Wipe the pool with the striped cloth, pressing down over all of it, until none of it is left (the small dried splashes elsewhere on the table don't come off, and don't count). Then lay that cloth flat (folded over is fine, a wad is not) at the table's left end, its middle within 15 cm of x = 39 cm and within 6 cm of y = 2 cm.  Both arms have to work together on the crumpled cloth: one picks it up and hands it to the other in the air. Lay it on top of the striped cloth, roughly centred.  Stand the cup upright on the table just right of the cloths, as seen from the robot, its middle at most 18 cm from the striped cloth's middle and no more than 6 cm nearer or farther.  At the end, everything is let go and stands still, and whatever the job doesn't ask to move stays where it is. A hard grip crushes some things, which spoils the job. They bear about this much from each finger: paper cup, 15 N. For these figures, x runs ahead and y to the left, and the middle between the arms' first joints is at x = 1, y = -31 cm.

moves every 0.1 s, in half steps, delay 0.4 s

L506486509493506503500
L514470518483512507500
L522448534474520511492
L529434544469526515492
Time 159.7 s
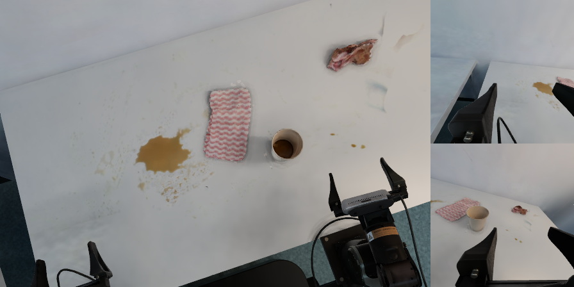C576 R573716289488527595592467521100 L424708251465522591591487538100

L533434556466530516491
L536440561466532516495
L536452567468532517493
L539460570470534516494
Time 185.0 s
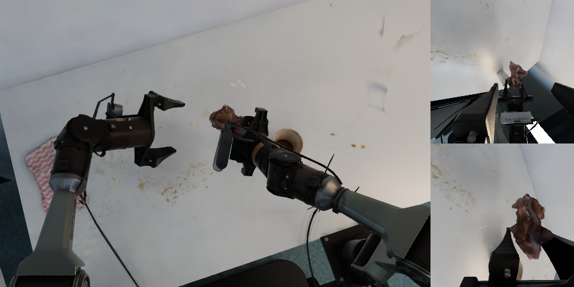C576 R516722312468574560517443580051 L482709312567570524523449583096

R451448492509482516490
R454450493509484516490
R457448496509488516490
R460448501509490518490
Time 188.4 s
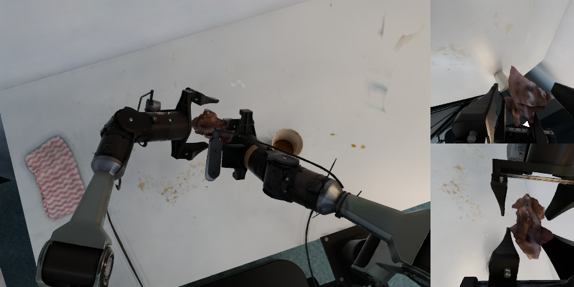C576 R507715309456570557509440580051 L500720317570569521523452585096

L500500504503498501460
L500500504503498501460
L498500505503498501460
L498500505
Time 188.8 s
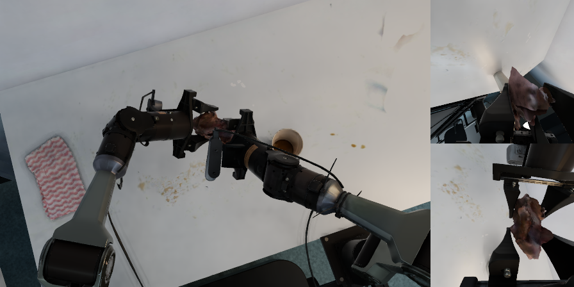C576 R507715309456570557509440580051 L500720317570569521523452585060

L497500503
L497500503
hold
hold
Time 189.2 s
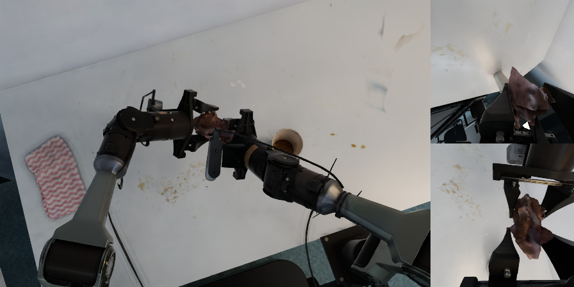C576 R508715309457570557509440580051 L501720317569569521523452585059

hold
R497500499500500500535
R497500499500500500535
R497500499500500500529
R501502502500500500509 L503500492
R503502503 L505500491
L503500492
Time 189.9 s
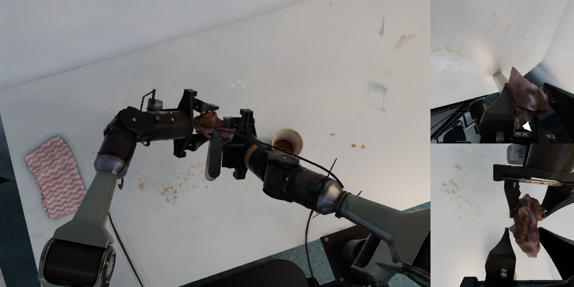C576 R507715309457570557509440580066 L500720318569569523522451584059

L502500495
R513480484 L502500495
R526458468 L502500495
R525466471 L502500495
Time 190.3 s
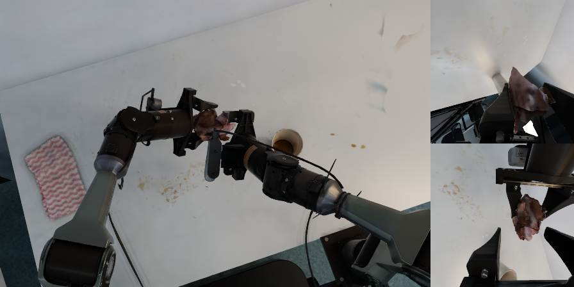C576 R507715309456570557509440580085 L500720319568569524521450584059

R544476465493506499500 L483500494499504509490
R560484463487510501500 L462502492501508519490
R556490469487510501500 L463502493503508518490
R562512477480516504500 L440496496506510526490
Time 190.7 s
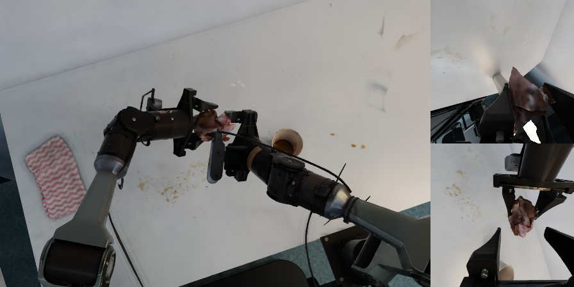C576 R508710307455568558509439579085 L500720319569569523522450584059

R571530489473522509500 L421494497509514533490
R560532493477520507500 L433492499508512529490
R562536492476520510507 L427494495507512534490
R566538493473522513507 L420494494509514537490
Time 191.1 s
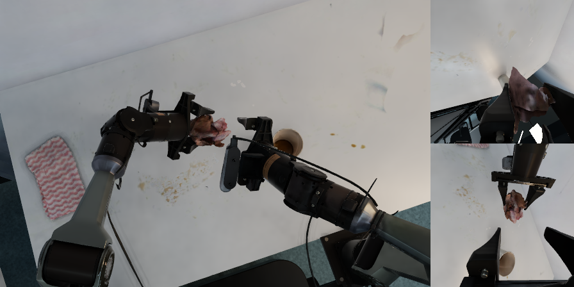C576 R514705302454569557514443581085 L497723316564574519530453583059

R554532495479518511500 L434494497508510529490
R553534493477520512500 L424494499508512531490
R561536495474524515500 L417494497508514536490
R550530495479518513500 L433492499508512531490
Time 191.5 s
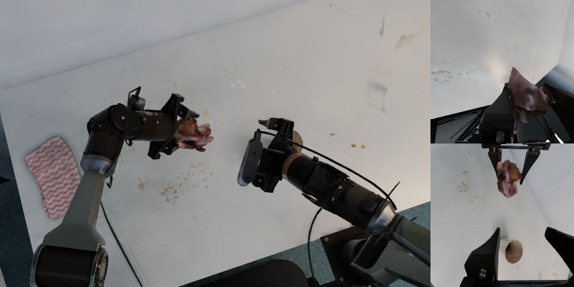C576 R524709301457573553527454585089 L486723314553583516544457579059

R553532492476518514505 L426492498510514535490
R563536492474522515505 L417492497511516537490
R552532490477518512500 L430492498510512530490
R548534485475516512500 L421494497509514533490
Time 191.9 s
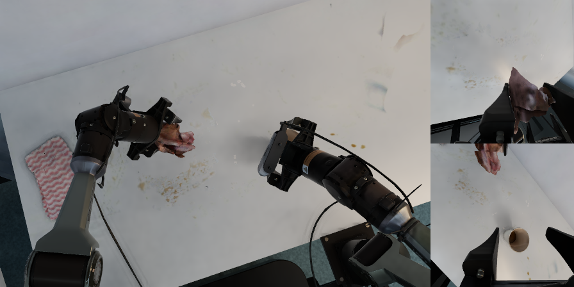C576 R534713300458576549540467585091 L474724312540591514556464574059

R553536487474518515500 L415498493509516537490
R544530486479514513500 L429500494506512532490
R531526485481510512500 L423502492505514535490
R524522486482508509500 L414502490507516538490
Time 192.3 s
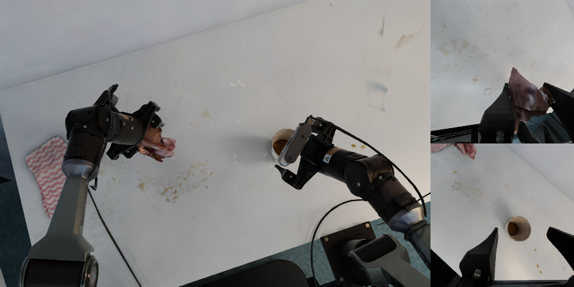C576 R542717300458578546552480583096 L463724311525596514568472568059

R516520487485506506500 L430500492506512532490
R507518486489502505500 L422502493507514534490
R500516485490500502500 L414502496509516539490
R498516486490498502500 L429500501510512530490
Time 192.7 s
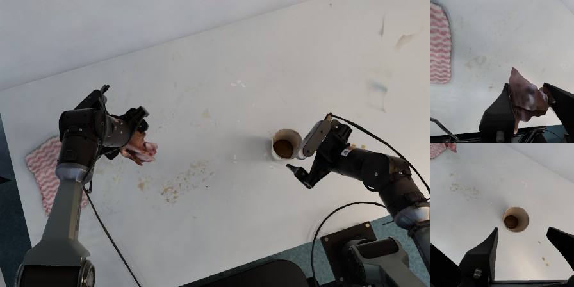C576 R549720300457579544561490579096 L452724309510598515577482562059

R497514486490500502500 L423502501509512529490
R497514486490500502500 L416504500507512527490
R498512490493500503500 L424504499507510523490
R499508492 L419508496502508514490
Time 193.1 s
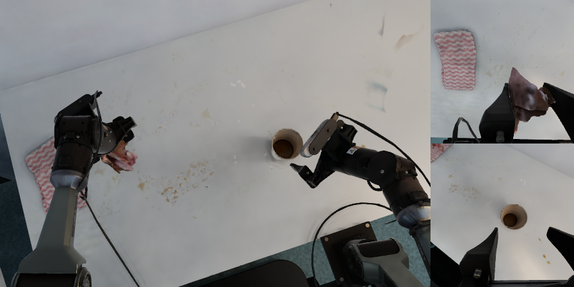C576 R551720300456579543562492578096 L441726306494599516584496554059

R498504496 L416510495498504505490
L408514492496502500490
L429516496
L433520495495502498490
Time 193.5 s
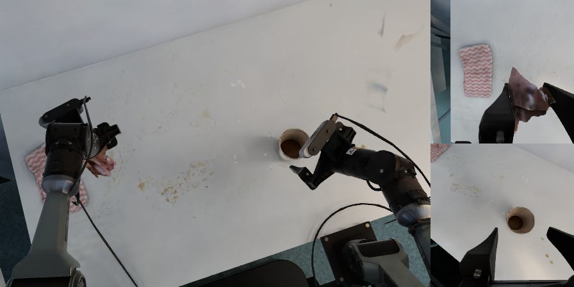C576 R551721299456580541562495578096 L429727305484597517587505550059

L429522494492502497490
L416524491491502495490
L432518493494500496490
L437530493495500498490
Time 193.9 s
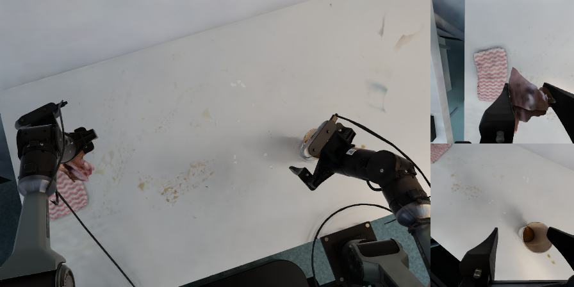C576 R551722299455580540562496578096 L417730303485598514587507548059

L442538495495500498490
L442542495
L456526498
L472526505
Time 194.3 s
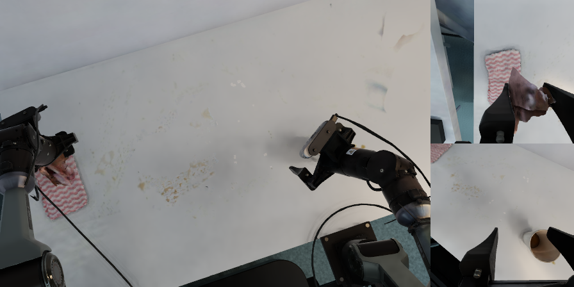C576 R551722299455580540562496578096 L406734300488599510588506548059

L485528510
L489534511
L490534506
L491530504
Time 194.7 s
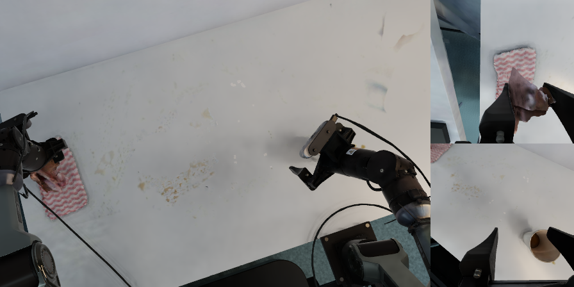C576 R551722299455580540562496578096 L400740298490599505588506548059

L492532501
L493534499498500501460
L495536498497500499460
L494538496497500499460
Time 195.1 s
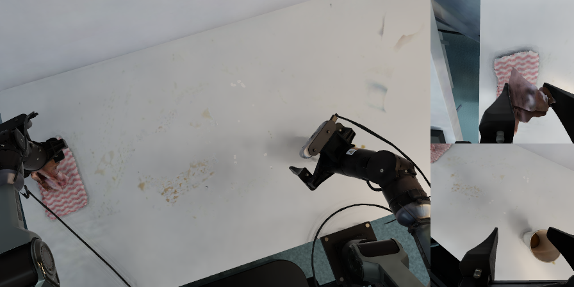C576 R551722299455580540562496578096 L399743299489599507588506547058

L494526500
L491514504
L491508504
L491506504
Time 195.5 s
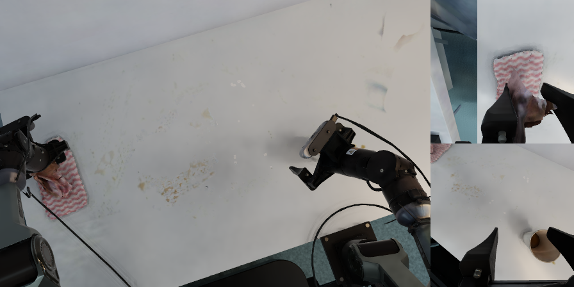C576 R551722299455580540562496578096 L399747299490599506588506547057

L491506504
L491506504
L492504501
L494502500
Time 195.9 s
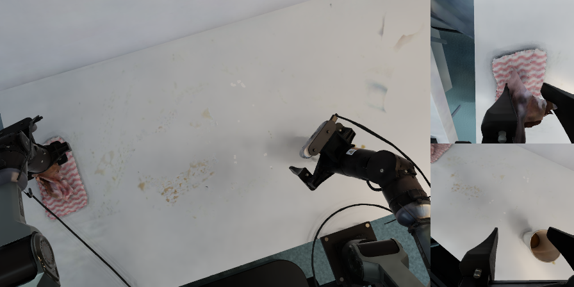C576 R551722299455580540562496578096 L400749299490599506588506547057

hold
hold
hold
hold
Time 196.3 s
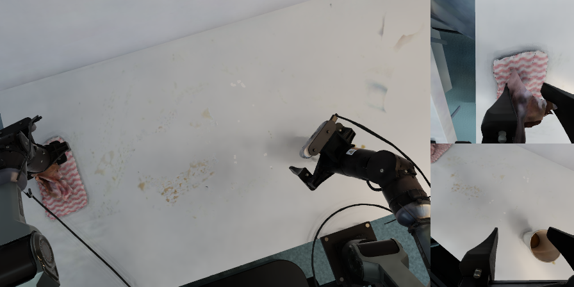C576 R551722299455580540562496578096 L399749299490599507588506548056

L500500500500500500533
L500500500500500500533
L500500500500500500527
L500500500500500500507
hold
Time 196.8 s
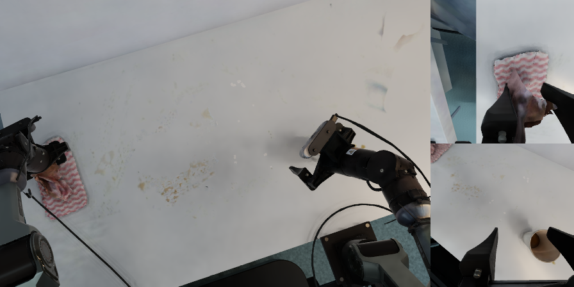C576 R551722299455580540562496578096 L398749299490599507588506548059

hold
hold
R523500499499510498500 L501470497503500501500
R547500498499520498500 L500442496506500504500
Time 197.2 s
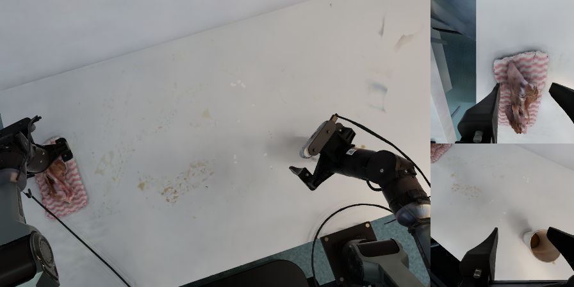C576 R551722299455580540562496578096 L398749299490599507588506548088

R566500497499528498500 L503418486510502504500
R574498496499530498500 L503408475513502506500
R571498495501528497500 L504416468510502504500
R564506498501528497500 L503432449518506508505
